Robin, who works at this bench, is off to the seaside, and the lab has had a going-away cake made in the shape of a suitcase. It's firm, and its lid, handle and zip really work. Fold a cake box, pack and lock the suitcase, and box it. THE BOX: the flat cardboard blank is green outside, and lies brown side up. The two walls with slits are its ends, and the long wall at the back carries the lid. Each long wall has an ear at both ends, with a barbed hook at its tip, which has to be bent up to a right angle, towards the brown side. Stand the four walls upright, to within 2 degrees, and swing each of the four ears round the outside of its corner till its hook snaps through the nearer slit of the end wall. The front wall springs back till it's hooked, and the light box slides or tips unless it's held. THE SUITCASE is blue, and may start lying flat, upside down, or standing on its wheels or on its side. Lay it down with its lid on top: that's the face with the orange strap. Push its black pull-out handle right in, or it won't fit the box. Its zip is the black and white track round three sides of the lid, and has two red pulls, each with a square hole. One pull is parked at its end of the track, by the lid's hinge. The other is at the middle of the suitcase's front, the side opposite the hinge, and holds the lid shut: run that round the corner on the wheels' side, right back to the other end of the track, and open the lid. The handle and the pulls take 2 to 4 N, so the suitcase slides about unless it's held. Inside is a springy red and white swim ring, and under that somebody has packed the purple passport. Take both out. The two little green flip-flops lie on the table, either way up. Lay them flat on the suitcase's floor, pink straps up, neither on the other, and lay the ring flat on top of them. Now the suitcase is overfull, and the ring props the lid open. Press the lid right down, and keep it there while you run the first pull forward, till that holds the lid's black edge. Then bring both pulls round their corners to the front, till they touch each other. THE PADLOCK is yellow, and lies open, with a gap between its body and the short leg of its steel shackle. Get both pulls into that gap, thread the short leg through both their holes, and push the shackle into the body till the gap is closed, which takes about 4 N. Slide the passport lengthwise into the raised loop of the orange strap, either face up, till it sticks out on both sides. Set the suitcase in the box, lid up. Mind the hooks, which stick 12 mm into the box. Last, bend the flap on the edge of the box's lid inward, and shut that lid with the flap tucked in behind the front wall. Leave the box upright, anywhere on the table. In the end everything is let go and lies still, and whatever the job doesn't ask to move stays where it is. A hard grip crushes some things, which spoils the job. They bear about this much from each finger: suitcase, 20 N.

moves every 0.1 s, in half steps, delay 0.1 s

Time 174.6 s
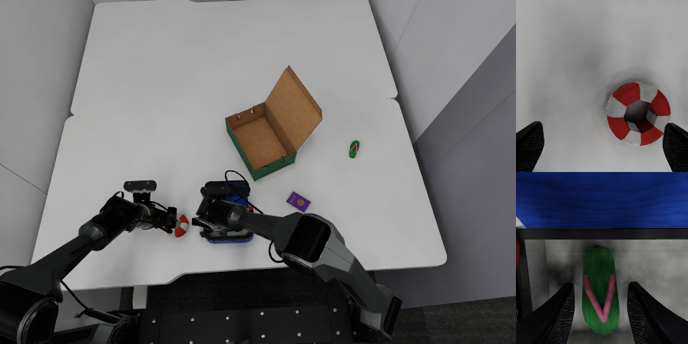C563 R471732322501599514600499503037 L428714322499596527600501499090

R502474498
R502444498
R502416498
R500396500
R500392498
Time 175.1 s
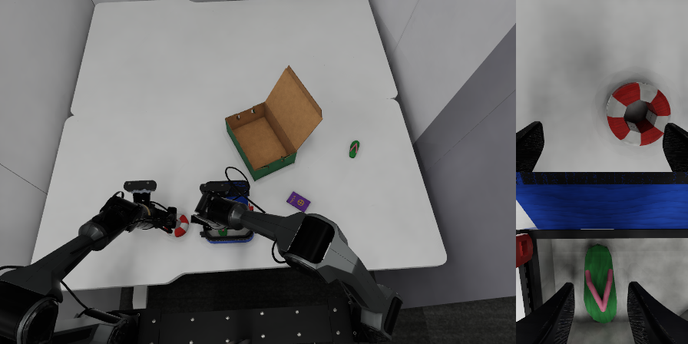C563 R471726322501599514600499502037 L428714322499596527600501499090

R501394496
R501424494
R502454492
R500476492
R500482492
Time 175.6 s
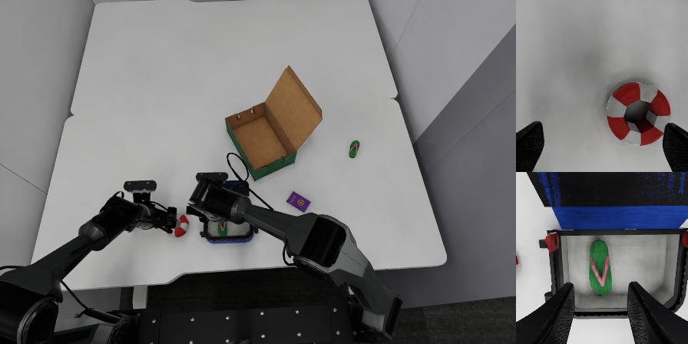C563 R471713323501599515600499501037 L428714322499596527600501499090

R497482493
R497482493
R497484495
R499490496
R498496498
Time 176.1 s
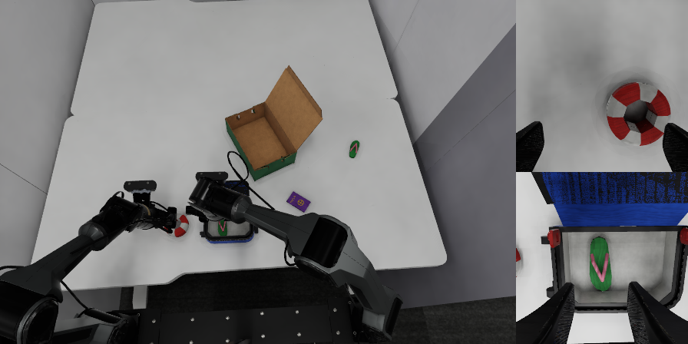C563 R471711323501599514600499502037 L428714322499596527600501499090

hold
hold
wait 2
R507498495500482500523
R516494491498466500523
R521494486498454500512
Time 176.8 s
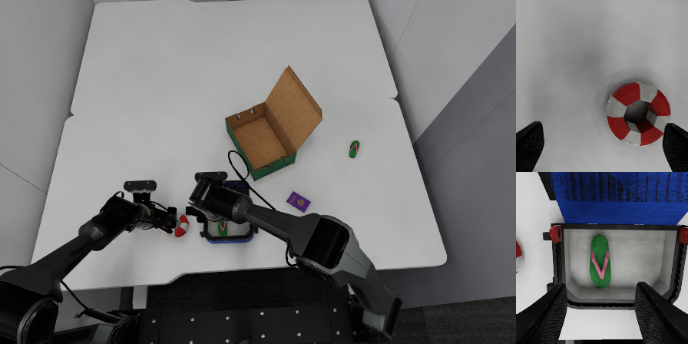C563 R471710322500599514600499504048 L428714322499596527600501499090

R523496487498452500500
R523498489500452502500
R524498491500452502500
R524498493502452502500
R524498491502452502500
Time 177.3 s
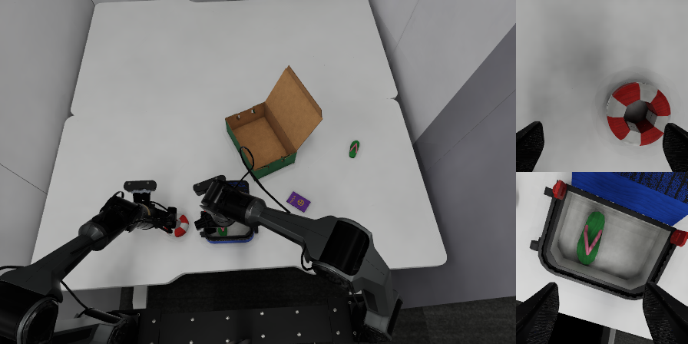C563 R476708317497599511592498538060 L428714322499596527600501499090

R524500491502452502500
R526500491501452504500
R527502489501452504500
R527502489503452505500
R533502501505460505500
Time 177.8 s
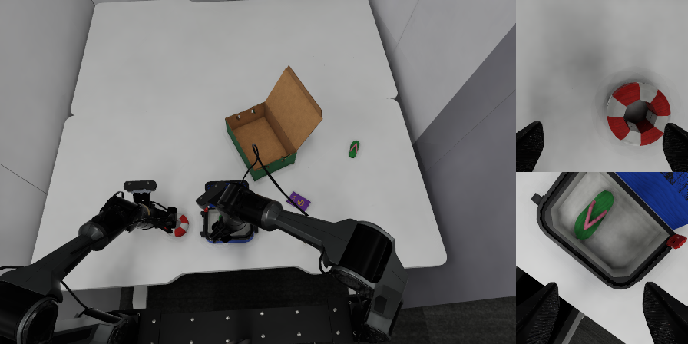C563 R483707313493599508571499571060 L428714322499596527600501499090

R539504510505468505500
R552506534505492505500
R559508551505512505500
R564508563505524507500
R547506549505520505500
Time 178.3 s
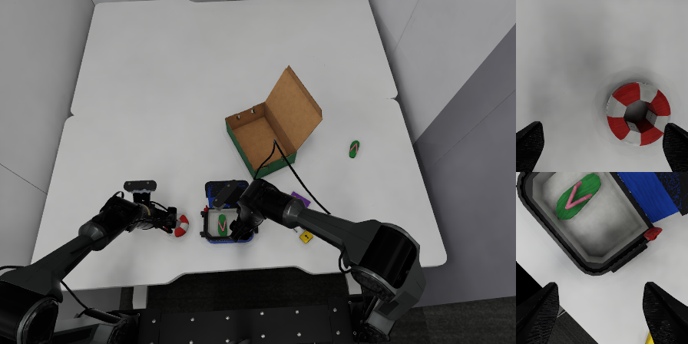C563 R493706317489599509562499579060 L428714322499596527600501499090

R550508543505522505500
R558508545505524505500
R571510552505528505500
R552508542505522505500
R555508538505522505500
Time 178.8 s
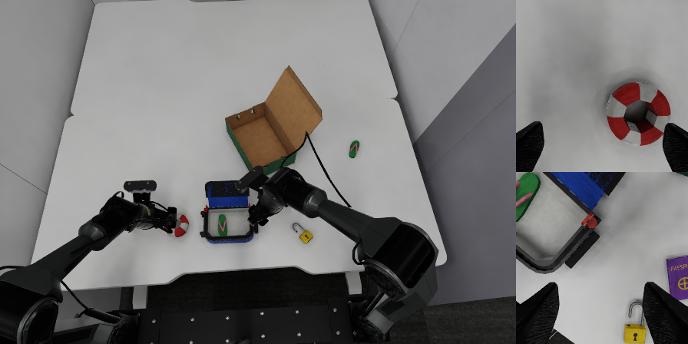C563 R504707326489599513573499568060 L428714322499596527600501499090

R563508538507526506500
R579508541507530506500
R558508533505522505500
R559508529505522503500
R568508529507526504500
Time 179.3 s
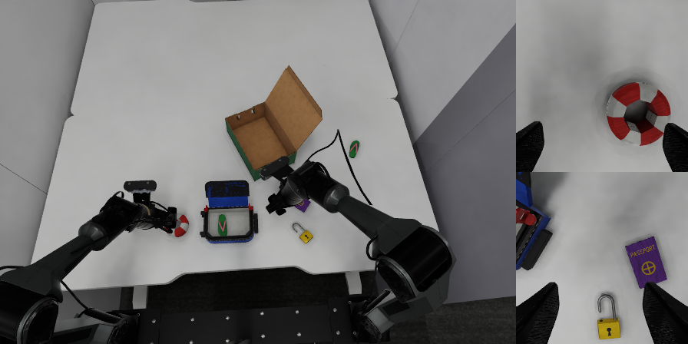C563 R517708332489598517583499556060 L428714322499596527600501499090

R582508530507530504500
R562508524505524503500
R561508531505524503500
R565508540505526503500
R574510546505530503500
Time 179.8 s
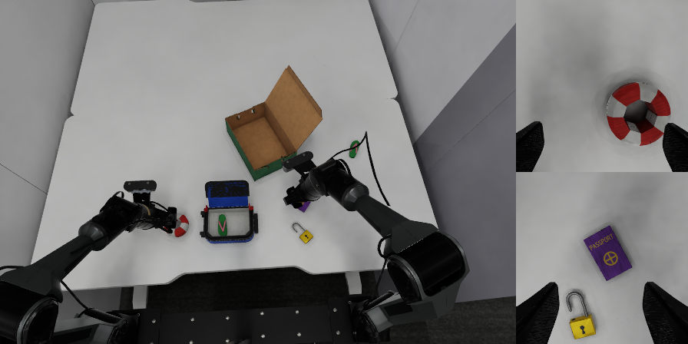C563 R530709337491597522591499542060 L428714322499596527600501499090

R574510555504530501500
R569512560504528501500
R567514567502528500500
R548514551502520502500
R551514548502520502500
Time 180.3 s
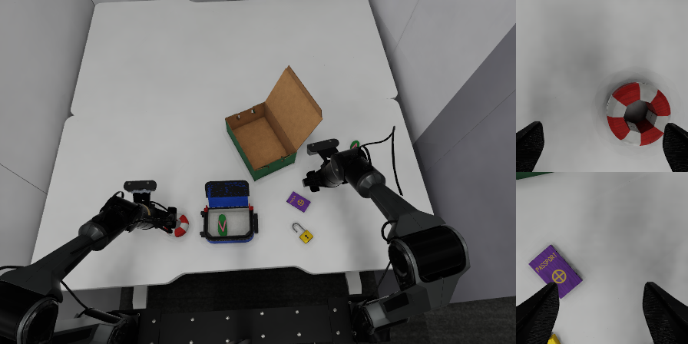C563 R543709348495597525597499524060 L428714322499596527600501499090

R559516547502522500500
R572518554502526500500
R556516543500520500500
R559516539500520500500
R567518539500520500500
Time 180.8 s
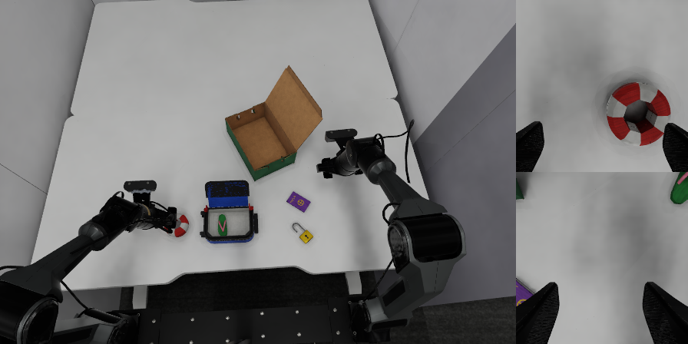C563 R554710356498597526599499512060 L428714322499596527600501499090

R580520539500524500500
R562520527498518500500
R561520529498520502500
R566522535498524502500
R572522538498526502500
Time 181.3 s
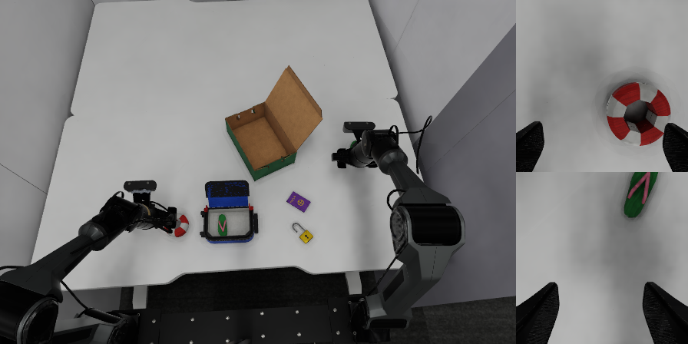C563 R565712363501596527600499499060 L428714322499596527600501499090

R553522548498532502500
R533522554498534502500
R519522555498532502500
R514520538496524499500
R512520529496520499500
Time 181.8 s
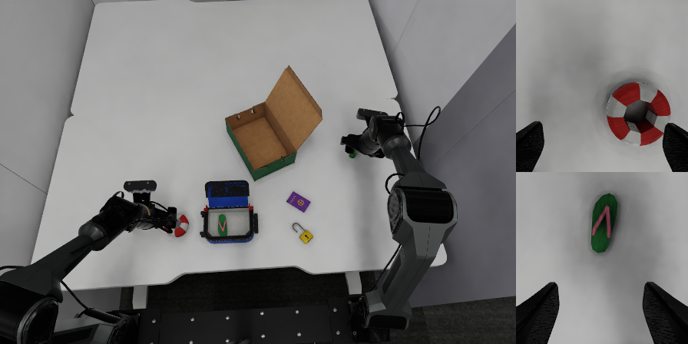C563 R574714375505596526598501478060 L428714322499596527600501499090

R509520524496518499500
R507520524498518498500
R508520522498516498500
R506518518498514498500
R507518516498512500500
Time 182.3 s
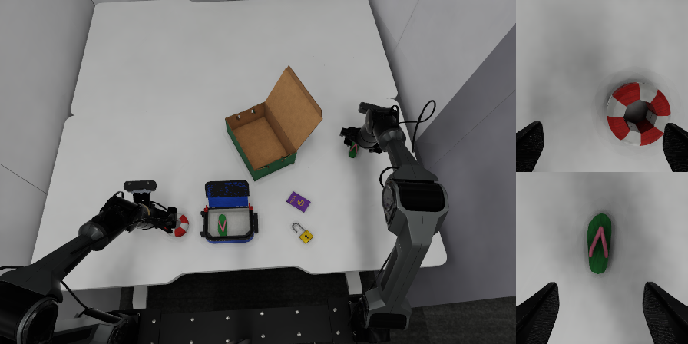C563 R575716380508596525594500467060 L428714322499596527600501499090

R507518516498512500500
R507516516498512498500
R506516511498508498500
R505514505
R506514501
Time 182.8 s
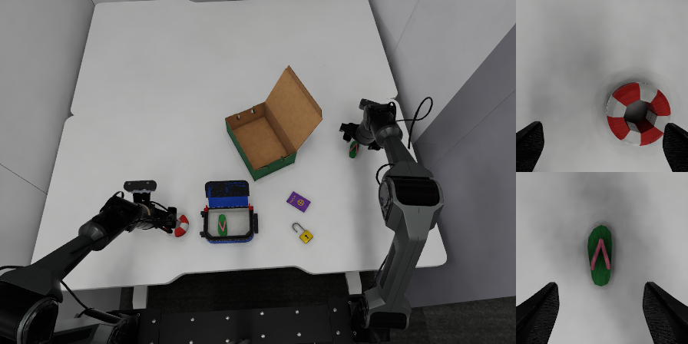C563 R576717383510596525592500461060 L428714322499596527600501499090

R506514501
R506512501
R506512499
R504510499
R504506499
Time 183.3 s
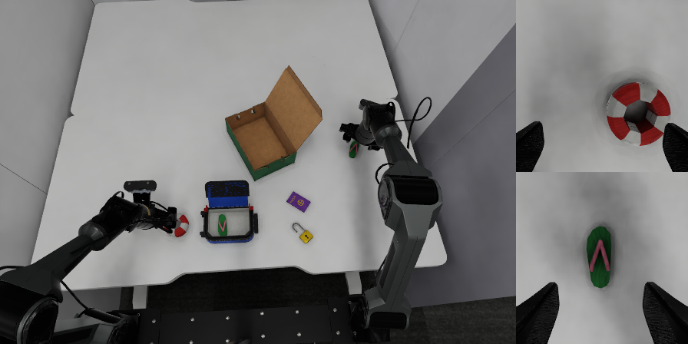C563 R576718383510596524592500461060 L428714322499596527600501499090

R502504500
hold
hold
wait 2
R502526509500498500500
R503546515500494500500
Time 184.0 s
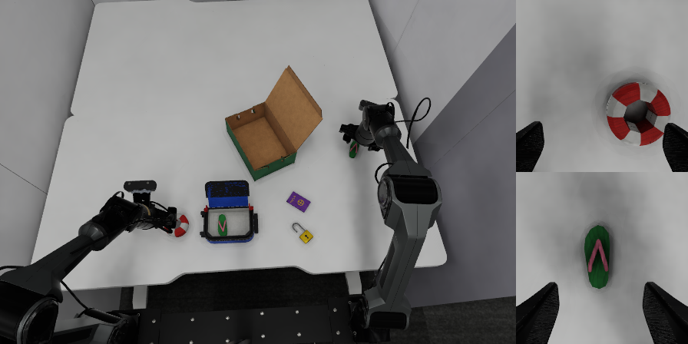C563 R576719383511597523592499460060 L428714322499596527600501499090

R503544515500494500500
R503540517502494500495
R504532519504494501495
R506528520506494501500
R506526518504494501500
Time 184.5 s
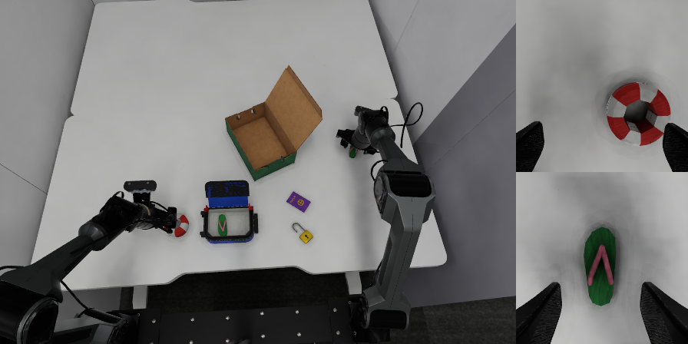C563 R576727384510597522593498463056 L428714322499596527600501499090

R505520515
R503510513
R502510511
R504510511
R502508511
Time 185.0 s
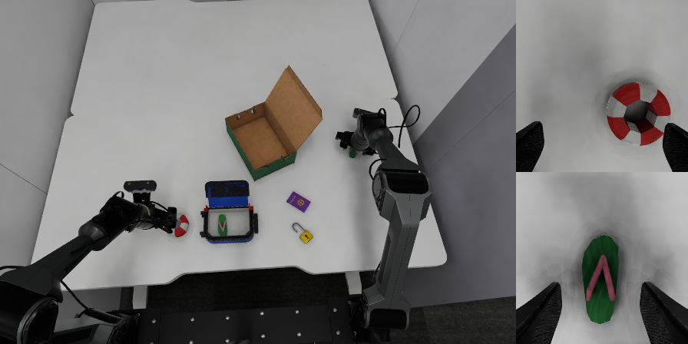C563 R576732386510597522594498465056 L428714322499596527600501499090

R504510511
R504512511
R504508511
R502502509
R502498509
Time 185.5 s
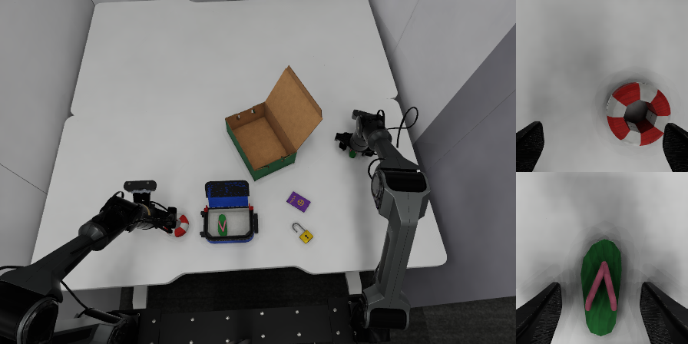C563 R577735387510597522594498465056 L428714322499596527600501499090

R503498507504500501495
R503498507504500501495
R503498507504500501492
R503500505504500501492
R502500502502500500492
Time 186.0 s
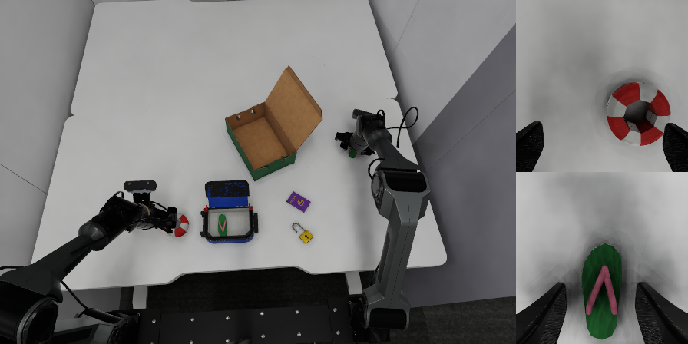C563 R577735388510597523594499465047 L428714322499596527600501499090

R500500500500500500492
R498502498500500500492
R498502498500500500492
R498500498500500500492
R498500498500500502492
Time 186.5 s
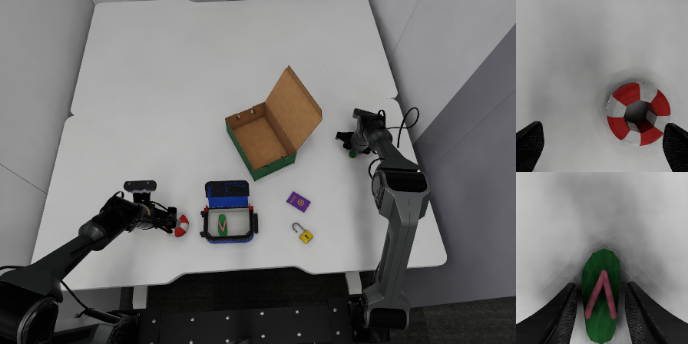C563 R577735388510596524594499465032 L428714322499596527600501499090

R498500498500500502492
R500500498500500500492
R500500498500500500492
R500500498500500500495
R500500498500500500495
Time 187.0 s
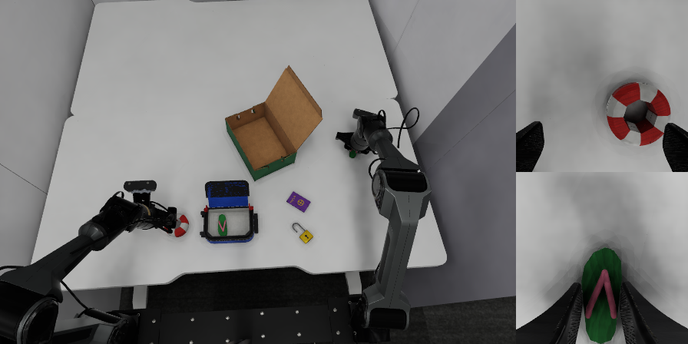C563 R577735388510596524594499465026 L428714322499596527600501499090

R500500498498500500506
hold
hold
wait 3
R500468500
R500434500
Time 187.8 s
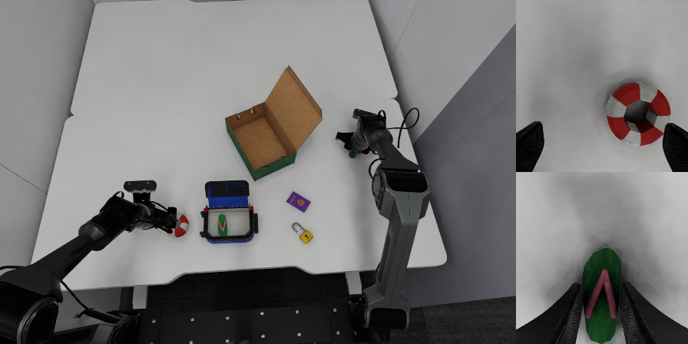C563 R577735388510597524594499465026 L428714322499596527600501499090

R499410496502498500500
R499396496504496499500
R496420471504482499500
R493446445504472501500
R493470437502470500500
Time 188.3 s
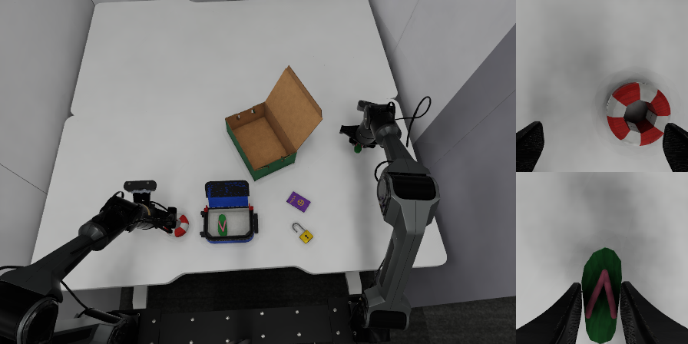C563 R577720383509597523595498470026 L428714322499596527600501499090

R483480437504470501500
R470478438506470499500
R467478446508470500500
R450478457508474500500
R432478465508476500500
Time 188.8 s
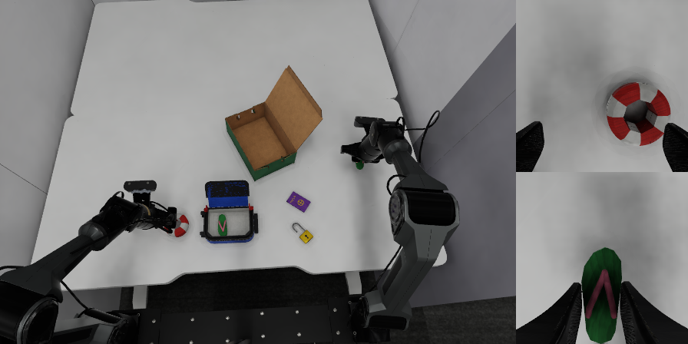C563 R574717369504597522599499488026 L428714322499596527600501499090

R419478466506476501500
R441482479506484501500
R444484476506484501500
R438486466506482499500
R429484458506478501500
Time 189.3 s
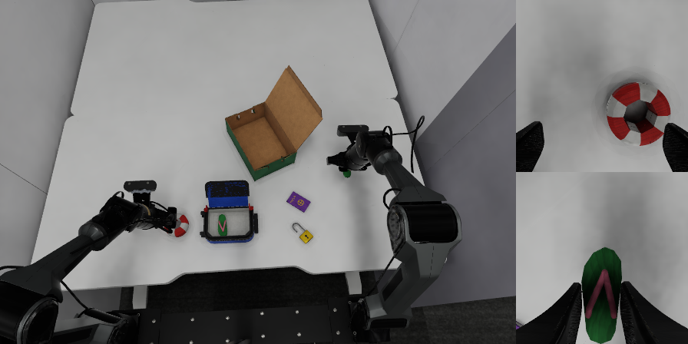C563 R562714361500597523600499502026 L428714322499596527600501499090

R445486472506484501500
R449486469506484501500
R448488458506482499500
R437488448506478501500
R453490463506484501500
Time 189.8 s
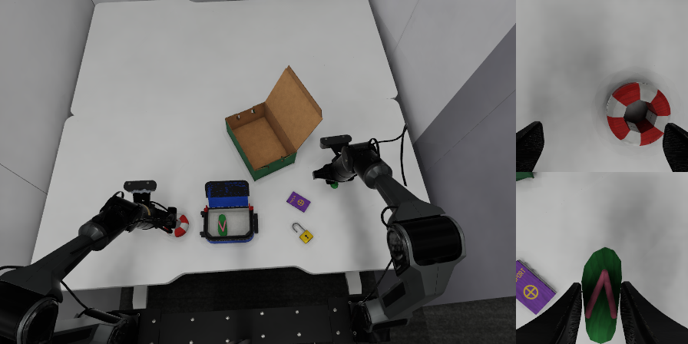C563 R551712351497597523599500515026 L428714322499596527600501499090

R450490467506486501500
R440490463506488501500
R433492459506486501500
R426492474504494501500
R419494489502502502500
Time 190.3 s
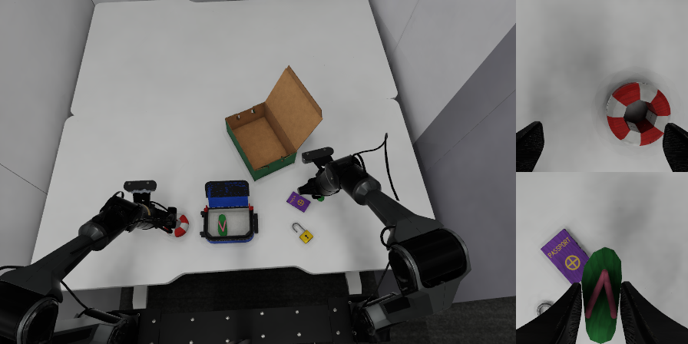C563 R539711341494597522596500526026 L428714322499596527600501499090

R412494500500510502500
R438498503498508500500
R439500497498508498500
R431502489498508498500
R417502486498512498500
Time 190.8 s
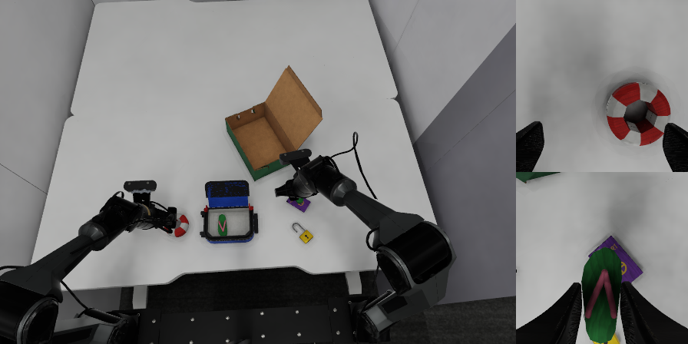C563 R523710339494597521597501523026 L428714322499596527600501499090

R439502491500510500500
R439502487500510498500
R432502483500510498500
R419502477500510498500
R440502483500508498500
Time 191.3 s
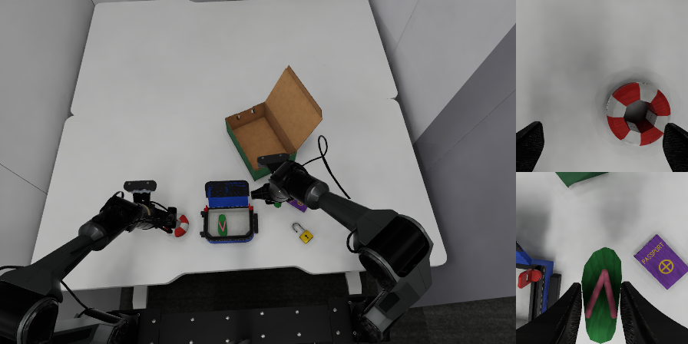C563 R510710336495598521599501517026 L428714322499596527600501499090

R443502480502508498500
R436502474504510499500
R429502469504512499500
R442502475504510499500
R454502478504508499500
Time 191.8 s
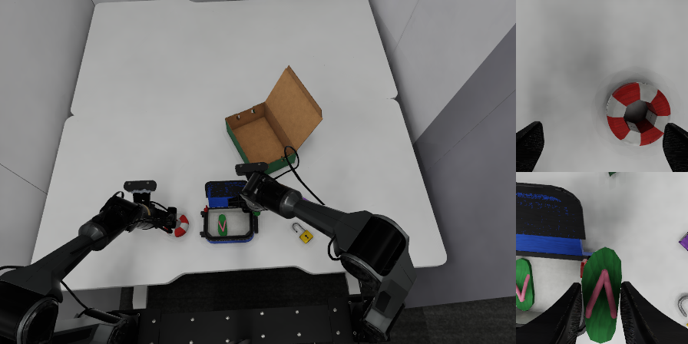C563 R494711330497597522599501510026 L428714322499596527600501499090

R459502479504508499500
R461502480504506499500
R467502483504504499500
R474500486
R477500491502504498500
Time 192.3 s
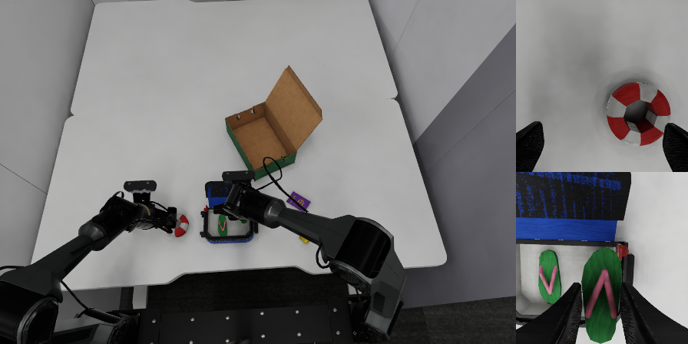C563 R487711326498597524600501506026 L428714322499596527600501499090

R479500492
R481502492
R483502492504502499500
R481502492
R487502495
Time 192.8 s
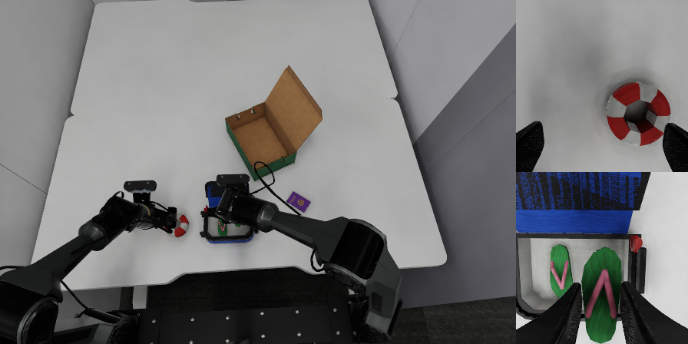C563 R483711323499597524600501503026 L428714322499596527600501499090

R490500498
R496500501
R496500501
R496502501
R496502501
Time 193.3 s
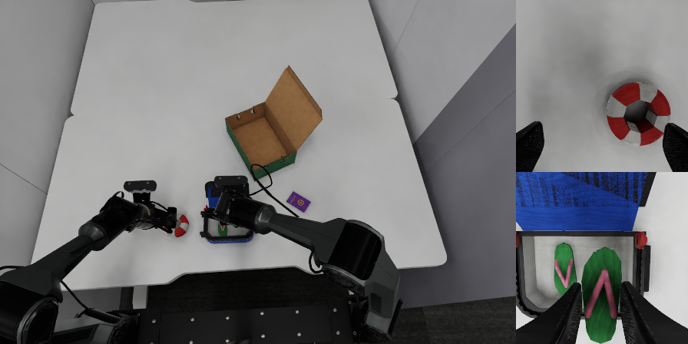C563 R482711323499597525600501503026 L428714322499596527600501499090

hold
hold
hold
hold
hold
